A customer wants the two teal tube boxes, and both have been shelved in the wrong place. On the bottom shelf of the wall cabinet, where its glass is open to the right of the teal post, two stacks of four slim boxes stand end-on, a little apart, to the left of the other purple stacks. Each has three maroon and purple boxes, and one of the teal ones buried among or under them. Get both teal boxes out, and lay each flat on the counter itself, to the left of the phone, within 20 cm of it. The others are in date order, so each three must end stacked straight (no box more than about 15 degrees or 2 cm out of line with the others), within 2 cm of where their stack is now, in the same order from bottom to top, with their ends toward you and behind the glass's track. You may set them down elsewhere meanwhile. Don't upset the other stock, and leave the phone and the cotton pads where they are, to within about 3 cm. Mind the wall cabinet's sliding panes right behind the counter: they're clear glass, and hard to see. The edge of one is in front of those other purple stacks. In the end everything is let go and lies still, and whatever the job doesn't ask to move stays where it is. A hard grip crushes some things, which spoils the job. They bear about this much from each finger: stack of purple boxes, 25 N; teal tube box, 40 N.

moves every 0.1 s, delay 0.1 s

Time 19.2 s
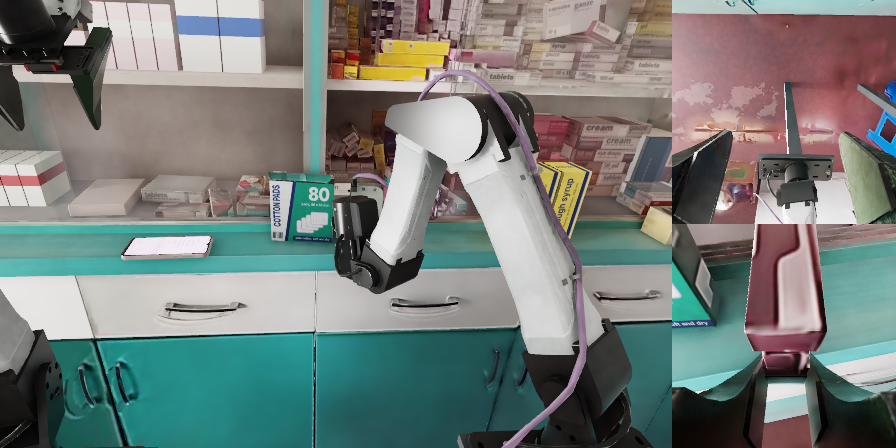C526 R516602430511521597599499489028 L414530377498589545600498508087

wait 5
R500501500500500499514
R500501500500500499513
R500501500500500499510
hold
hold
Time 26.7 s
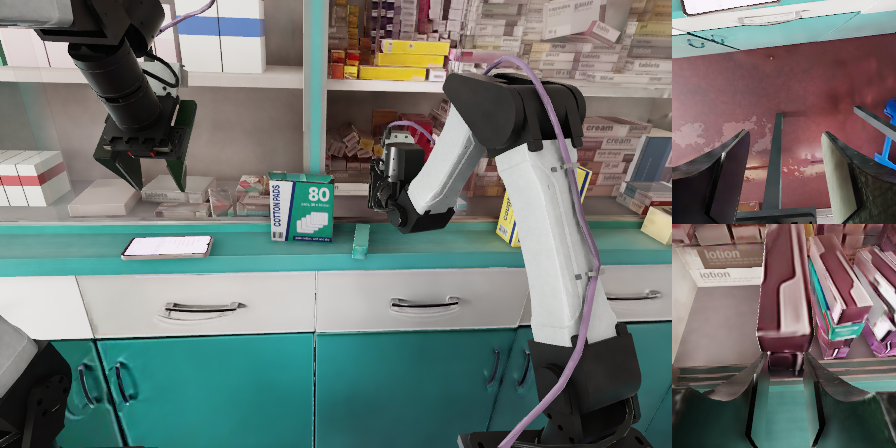C526 R528582461494510599600502506026 L442555387503580559600499495058

R498529533494493497500 L528509530520497499500
R499537521494494496500 L529508530520497498500
R501543512494496497500 L530506532520497498500
R503545504494497497500 L530506532520497497500
R504542502495497497500 L531510533519497497500
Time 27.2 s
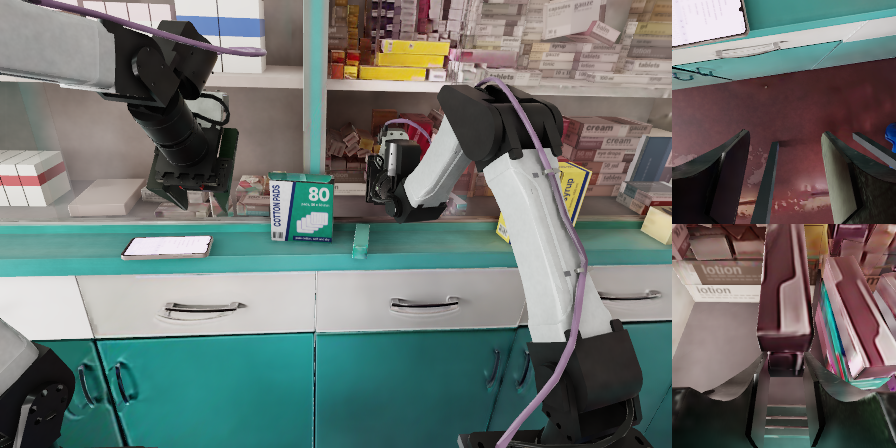C526 R526587470490512599599501510026 L455564393505570571600501492058

R505533502497497498500 L529513531517497498500
R505525503499498498500 L526510529516497498500
R505521503 L522505526515496497500
R505518503 L518501523514496497500
R505517503 L514499520512496497500
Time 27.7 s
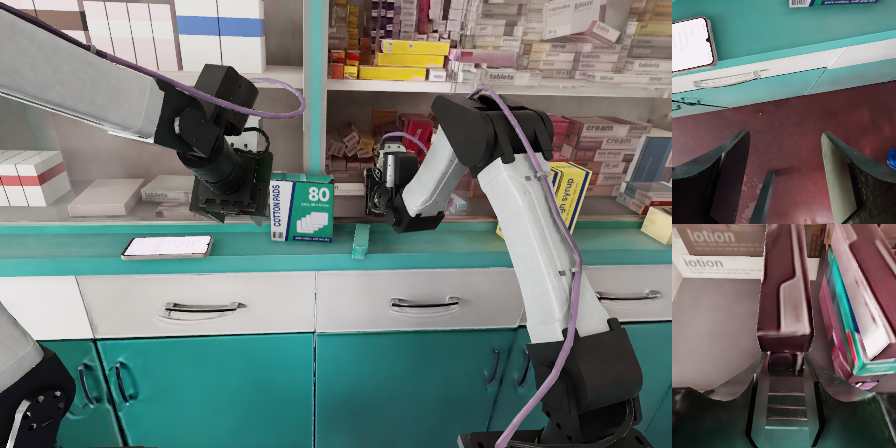C526 R526592469489516598599500511026 L465572399506561579600502490058

R505515503 L512500517510497497500
R505515503 L509500514508497497500
R505514503 L508501512507497498500
R505515503 L508501511507497498500
R505515503 L506501509506497498500
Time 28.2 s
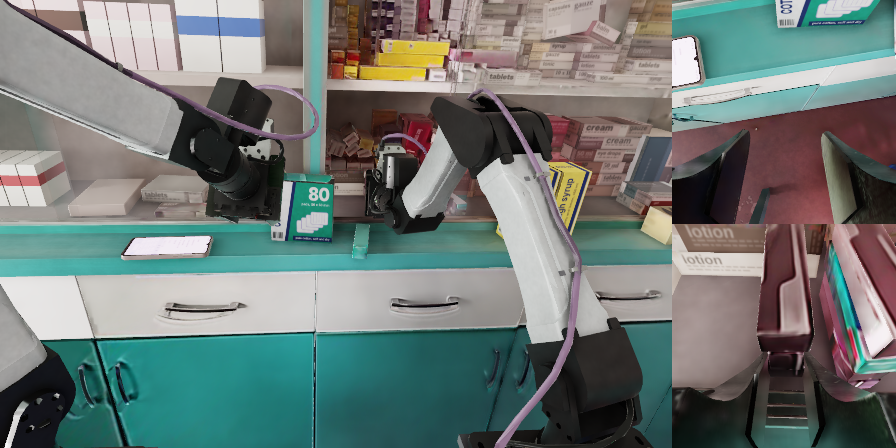C526 R526593469489516598599500511026 L469573403507556582600501491058

R505516503 L505501508505497498500
R505516503 L505501508505497498500
R505515503 L504501507505498498500
R505515503 L503500506504498499500
R505514503 L501499505503497499500
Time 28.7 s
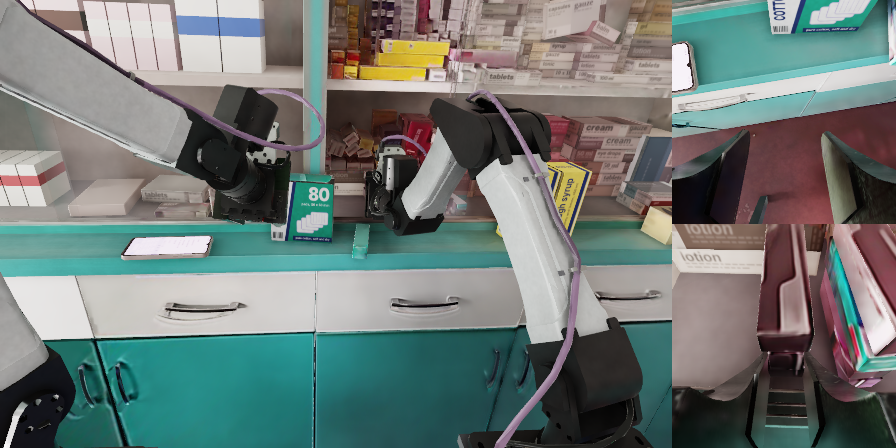C526 R526594469489516598599500511026 L471574404507554584600501491058

R505514503 L501498505503497499500
R504512502 L501498505503498499500
R502505502 L501498505503498499500
L501498504503498499500
L501499503
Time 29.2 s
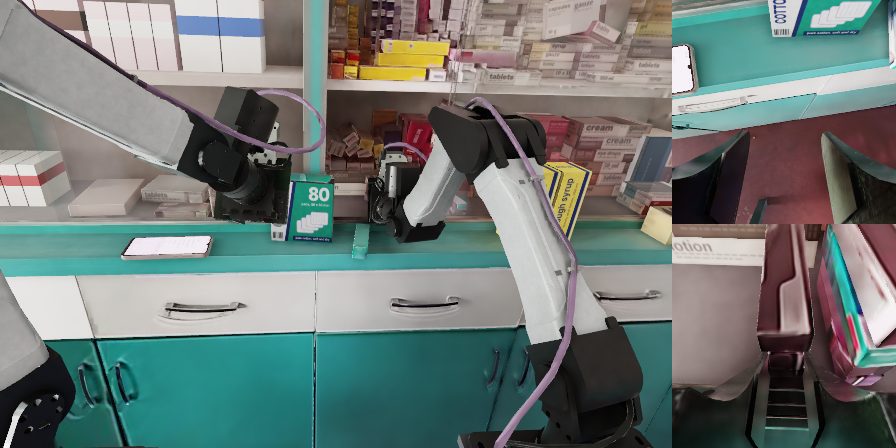C526 R528597470488515598599499512026 L471574405506553585600501492058

hold
hold
L499502499
L499502499
hold
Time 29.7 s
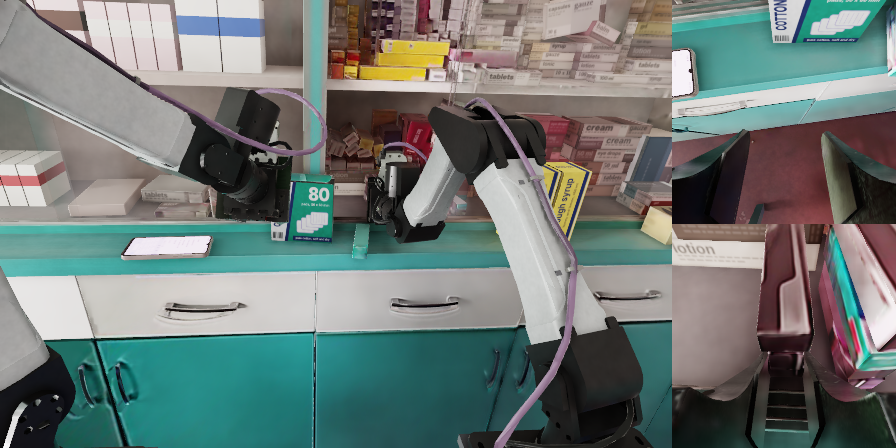C526 R528597470488514598599499512026 L471574405506551586600500493058

hold
hold
R501501499499500500515
R500501499499500500515
R500501499499500500511
R501503499
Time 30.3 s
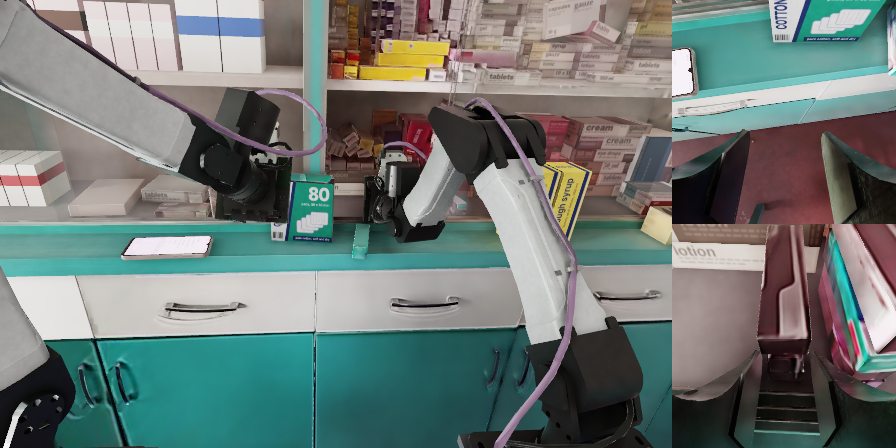C526 R527596470488514598599499512040 L471574405506551586600501493058

R501503499
R501503499
R501499494 L505503501
R502496489 L510506503501501500500
R503487478 L521513508503501500500
R504478467 L531515512506501499500
R513470466501499501500 L536516516509501498500
R519466472504498501500 L537513518511500497500
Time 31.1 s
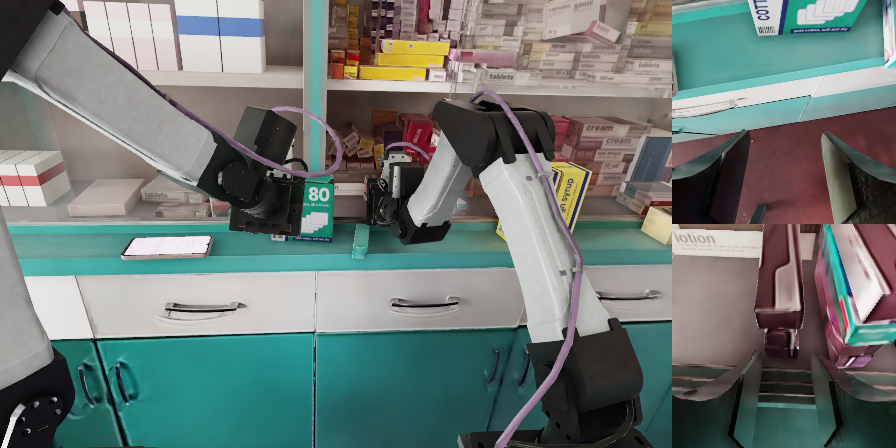C526 R530595463488517598599499513040 L479583406508552585599503489058

R528469482507496502500 L537508521512499496500
R537474489508495502500 L538505523513499496500
R531479493507495501500 L540501525513499495500
R519480493506495500500 L543496527514499494500
R503480494506494500500 L544494526513499494500
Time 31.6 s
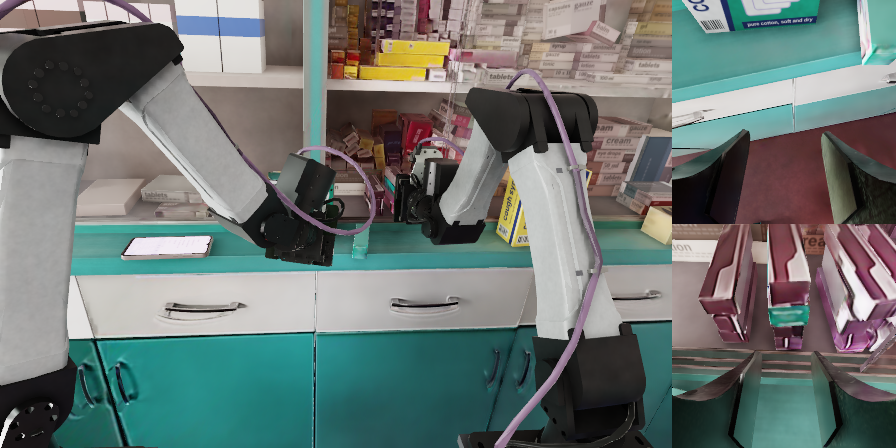C526 R544590460487512598599501513040 L492594410509546588599505487058

R495480494505495500500 L542493523511498495500
R494483494504496500500 L532491518508498496500
R495486493503498500500 L527491515507498496500
R496486493503498500500 L523492513505498497500
R497487493503498500500 L522495511504498497500
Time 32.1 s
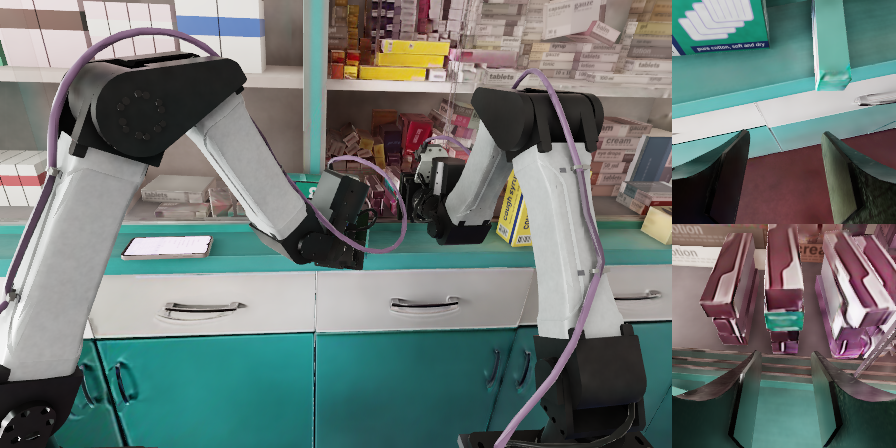C526 R543589459483510598599501517040 L504596415511539591599503487058

R498488496 L520496509503498498500
R498491498 L517496508503498498500
R499498499 L513496507502498498500
R500502498 L511497506
R500503499 L511497506
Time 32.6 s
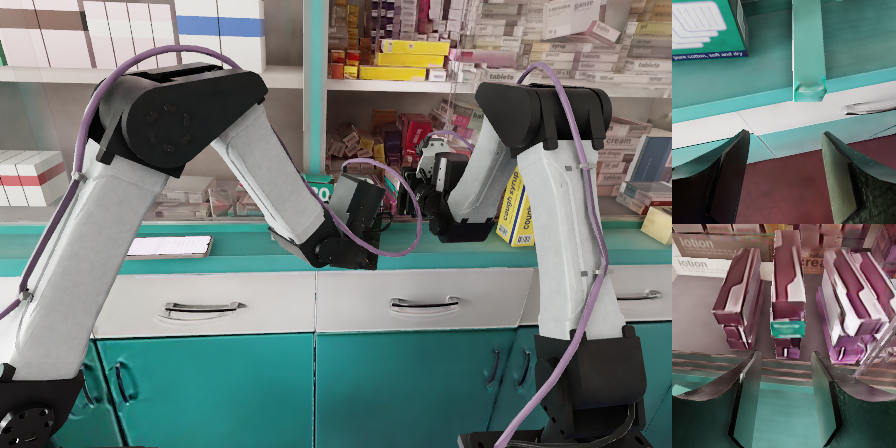C526 R543585458482507598598500518040 L509597417511537592599502488058

R500502499 L513498506
L513499505
L510500504
L507500503
L504500503
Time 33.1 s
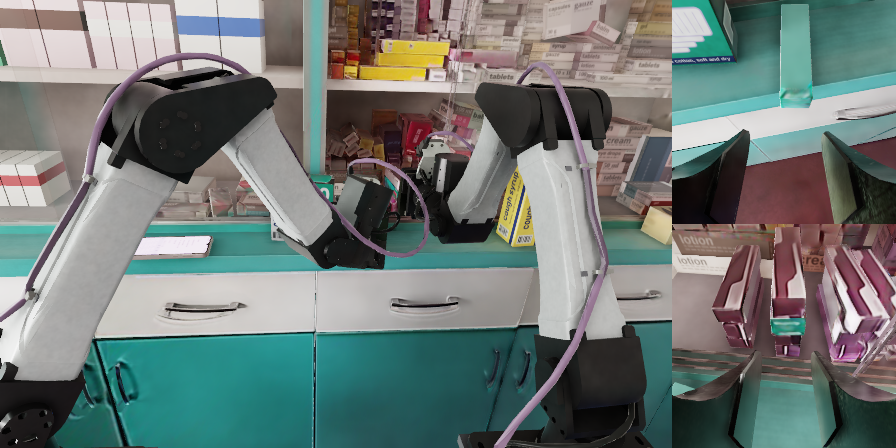C526 R543585458482507598598500518040 L512597418511536593599501488058

L504499503
L504499502
L504499502
L502500501
hold
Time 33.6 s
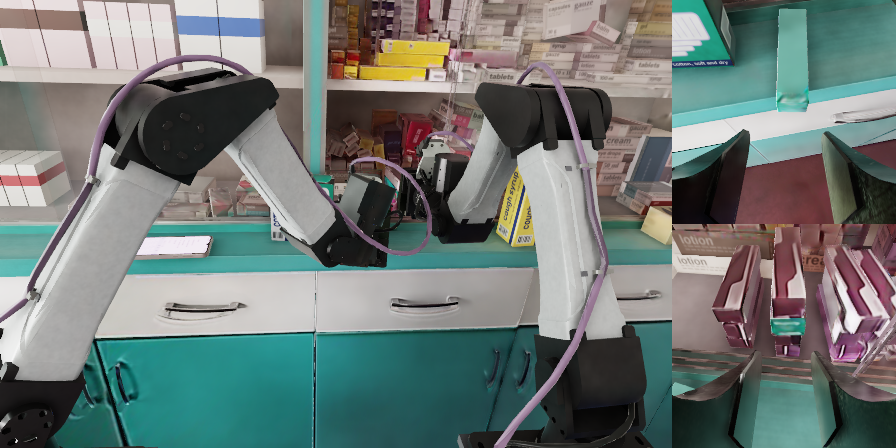C526 R543585458482507598598500518040 L513596419511535593599501488058

L499503500
hold
hold
hold
hold
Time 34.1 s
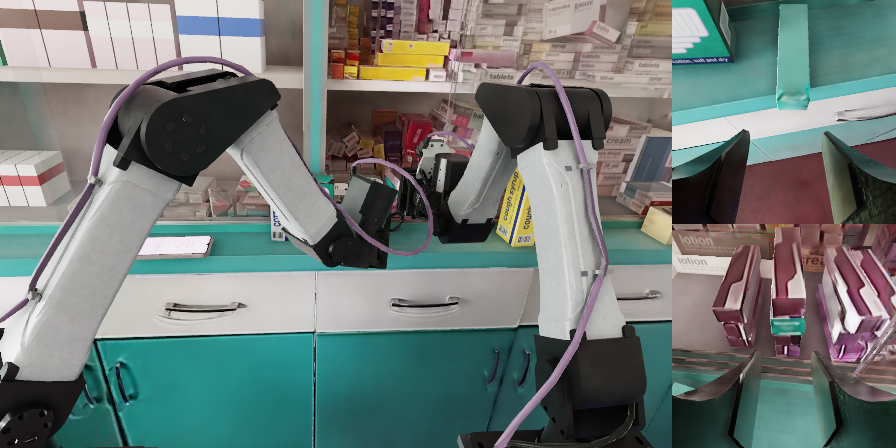C526 R543585458482507598598500518040 L513597418510536593599502489058

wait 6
R500502506 L502500506
R500504512 L503502512
R498505519 L504505520
R496505524 L502509522
R496513524 L499511523
R498522516495501499500 L496509516498501502500
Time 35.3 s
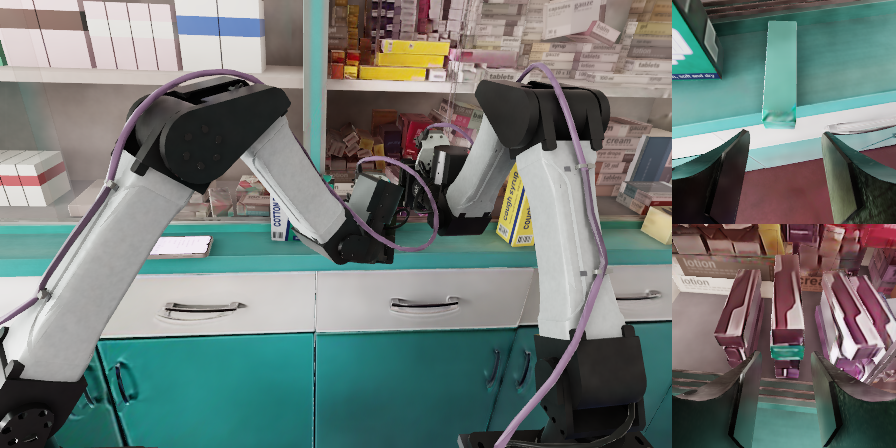C526 R542580464482502598598500519040 L516598425509534593600499491058

R498526512494501499500 L497508513498502503500
R498524511494501499500 L499507510498503503500
R499521513495501499500 L500507511498503503500
R499520511496501499500 L498508509498503503500
R499521510496501499500 L497508509498503503500
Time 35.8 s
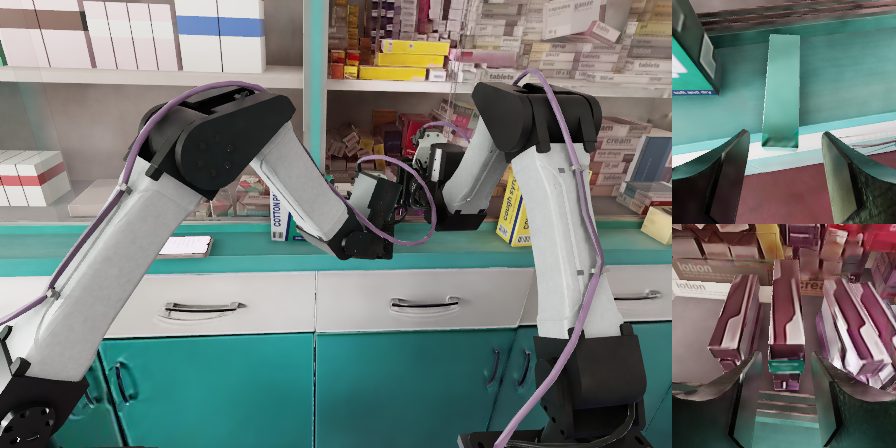C526 R542581467482504598598500518040 L517598429509534593600499491058

R499522509496501499500 L497509509498503503500
R499521509496501499500 L498508508498503503500
R499520508496500499500 L497509506498503503500
R499520508496501499500 L497510504498503502500
R499520507496501499500 L497510503499502502500
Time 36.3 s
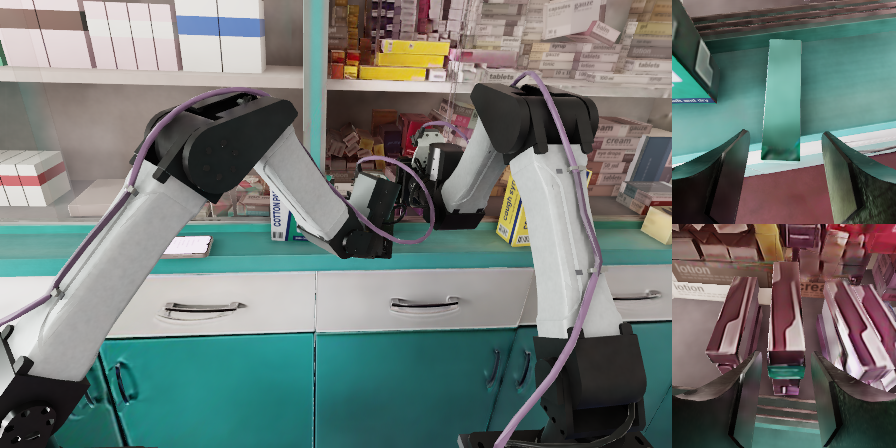C526 R541581468482504598598500519040 L517600431509535593600500491058

R500520507496501499500 L497509503499502502500
R500521506496501499500 L498506503
R499520506496501499500 L498503504
R500518504496501499500 L498502504
R500511502 L498501504
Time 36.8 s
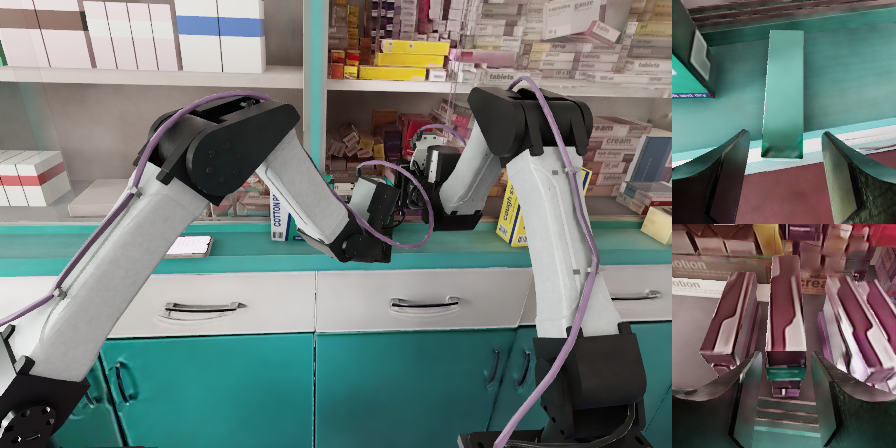C526 R541586469482507598598500518040 L517601431509536593600501490058

R500503501 L498501504
R499498501 L499501504
R499498501 L500500503
hold
L502498500
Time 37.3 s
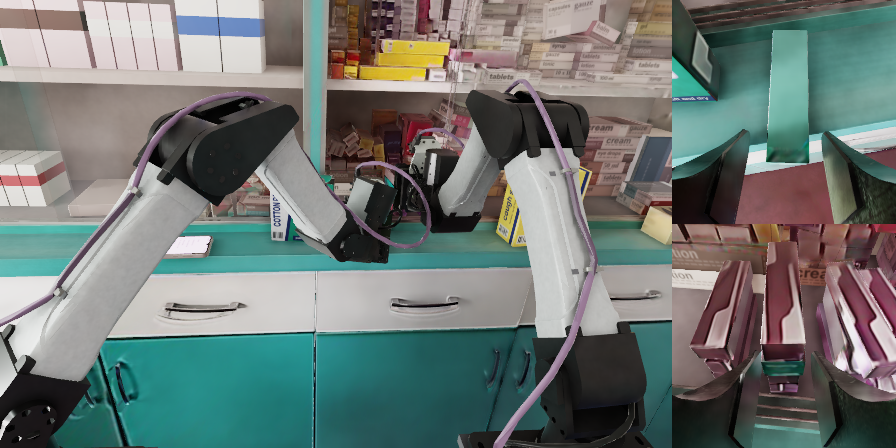C526 R542586469483508598598500517040 L516602431509537592599502489058

L502498500
L501498500
L501498500
hold
hold
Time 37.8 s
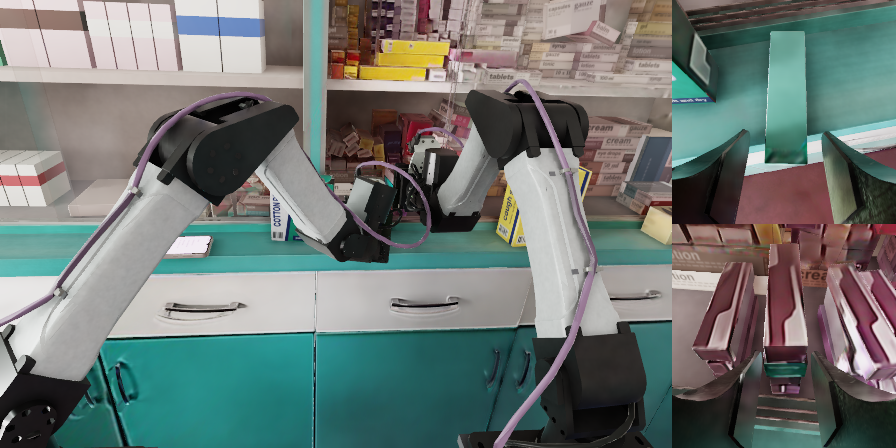C526 R541586469482508598598500518040 L516602432510536593599502489058

hold
hold
R500500500500499500494 L500500500500500500494
R500500500500499500494 L500500500500500500494
R500500500500499500488 L500500500500500500488
R500500500500500500488 L500500500500500500488
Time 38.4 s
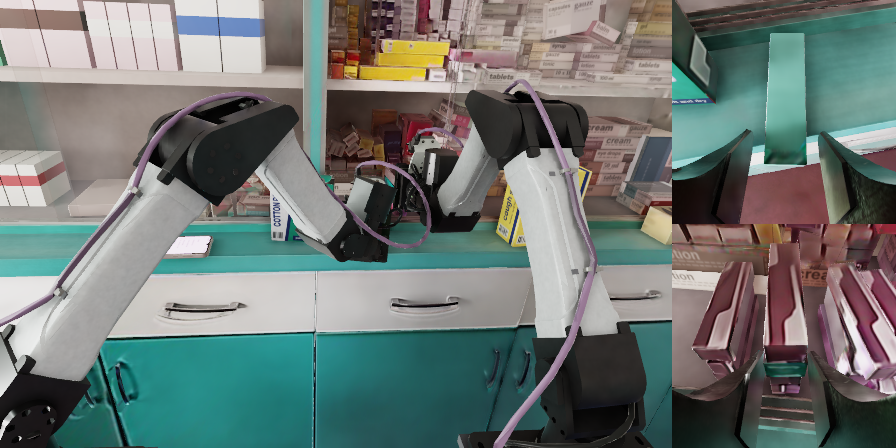C526 R541587469482508598598500518031 L516602432510536593599502489050

R500500500500500500488 L500500500500500500488
R501500500500500500488 L500500500500500500488
R500500500500500500494 L500500499500500500488
R500500500500500500494 L500500500500500500488
R501500500500500500494 L500500500500500500488
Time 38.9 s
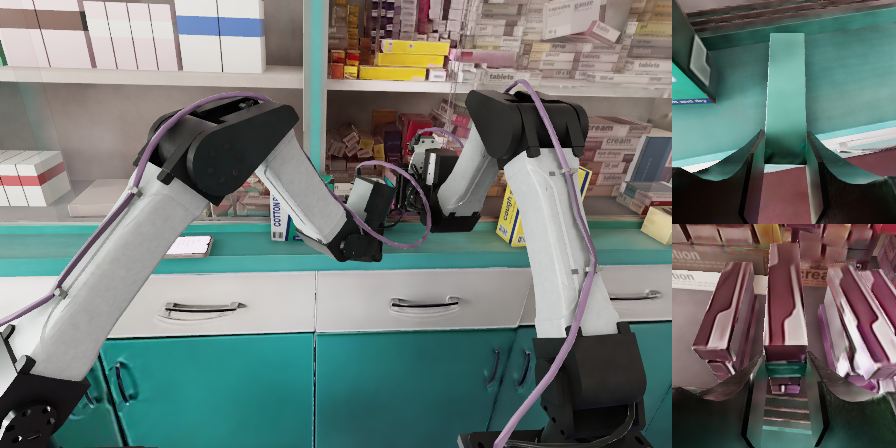C526 R541587469482508598598500518029 L516602432510536593599502489028

R501500500500500500504 L500500499500500500488
L500500499500500500494
L500500499500500500494
R501496500 L499494500500500500494
R501492500 L499488500500500500504
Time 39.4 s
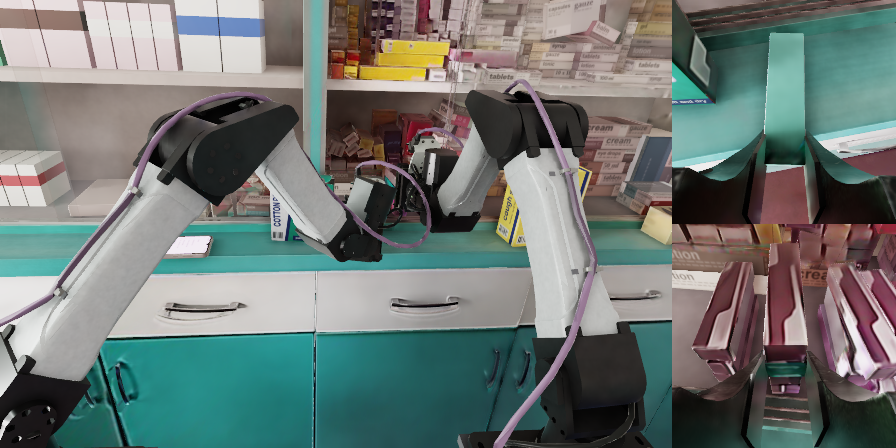C526 R541587469482508598598500518029 L516602432510536593599502489027

R501481500 L499474498
R501471500 L499461496
R501469500 L498459490
R501468499 L499459486
R500468500 L498466483
R500467501504500501500 L496479481
R500467501504500501500 L496487481
